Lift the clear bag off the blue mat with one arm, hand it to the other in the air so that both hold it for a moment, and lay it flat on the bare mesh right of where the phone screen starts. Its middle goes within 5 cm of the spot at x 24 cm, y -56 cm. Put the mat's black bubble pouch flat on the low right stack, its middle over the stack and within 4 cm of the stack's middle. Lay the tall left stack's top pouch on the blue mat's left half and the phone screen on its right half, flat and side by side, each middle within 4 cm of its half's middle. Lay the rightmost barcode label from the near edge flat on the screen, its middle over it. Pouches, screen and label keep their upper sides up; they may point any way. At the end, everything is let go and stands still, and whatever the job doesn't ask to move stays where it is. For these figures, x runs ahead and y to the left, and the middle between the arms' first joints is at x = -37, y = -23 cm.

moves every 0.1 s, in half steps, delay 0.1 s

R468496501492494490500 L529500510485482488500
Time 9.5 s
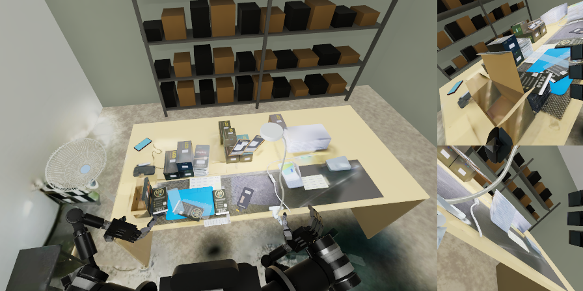C547 R598790379493536593400501492114e601789292 L368787375491533594599500510114e343773307

R439490501484492480500 L562494522471462474500
R409484502479486472500 L587488532463452465500e561522516
R390482503472480466500 L598488534458444460500e570522510
R381480506472478464500 L599490538459442460500
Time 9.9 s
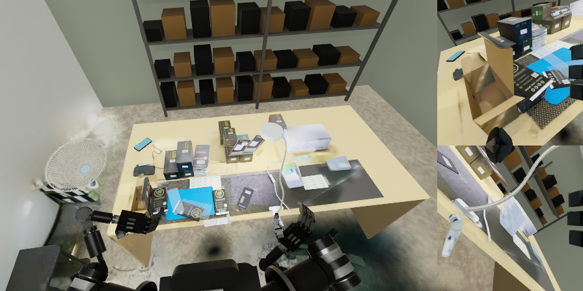C547 R584789380494551586403517483114e603789291 L381788379472560575590490542114e353777310

R379482509471478462500 L598494540458444460500
R383492531468478461500 L599502548458444460500
R390500549468478461500 L601508554461444463500
R413516575469478462493 L601520560459446464500
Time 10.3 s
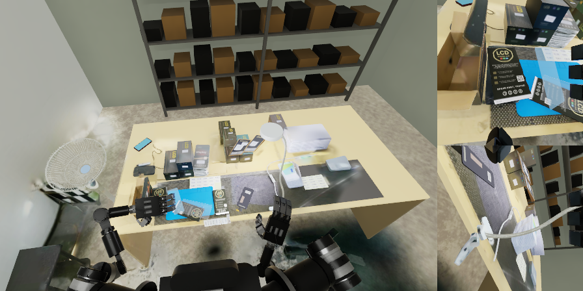C547 R558788385501572569417539460114e605788291 L402789387468588535560490580114e374781311

R432524593470480466493 L599528566461448465500
R451532604474484469496 L593532568463452469500
R462534610478486474495 L590536571465456470500
R468534610478488474500 L576528561474464476500
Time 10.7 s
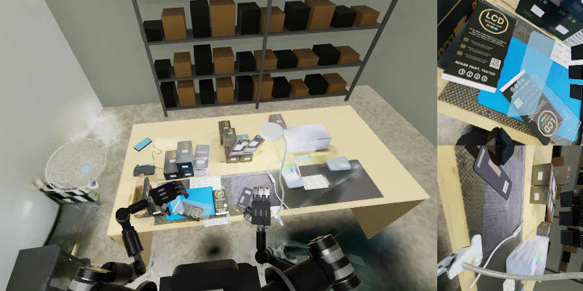C547 R544795404512584553437548439102e605788301 L423797401485599496525507597114e396780311

R467532606478488476500 L560520548478470481500
R471526588482488481494 L531508525489484489500
R478518572487490483494 L507498508
R487506541493496492500 L501496504
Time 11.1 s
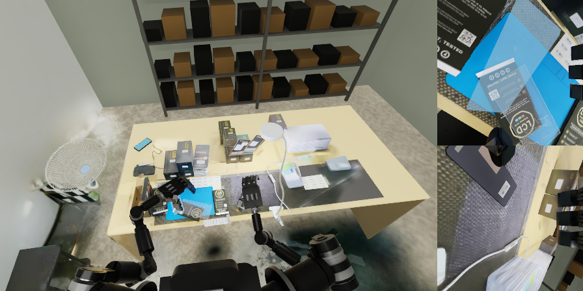C547 R537803425524588541452548426096e603787313 L433801408497598482510519598114e408777312

R495494510 L501494504
R498492501 L500494504
R501494502 L499494503
R501494502
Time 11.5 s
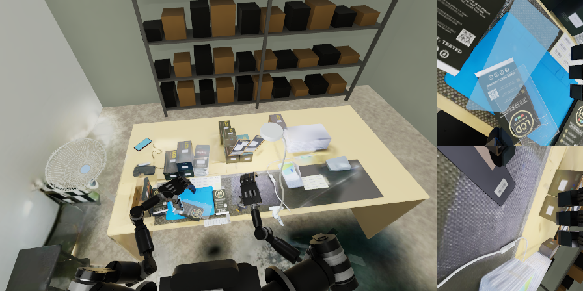C547 R537804428526588539455547425096e602787316 L433801408497598482510518598114e408777312

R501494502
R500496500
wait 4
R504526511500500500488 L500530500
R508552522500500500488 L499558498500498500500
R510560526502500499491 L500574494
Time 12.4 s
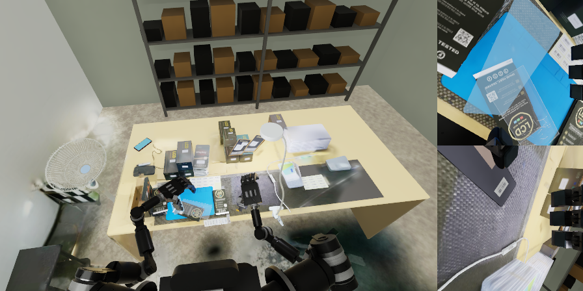C547 R538808430525589539453546425083e601787317 L433804409497599483510517598114e407777311

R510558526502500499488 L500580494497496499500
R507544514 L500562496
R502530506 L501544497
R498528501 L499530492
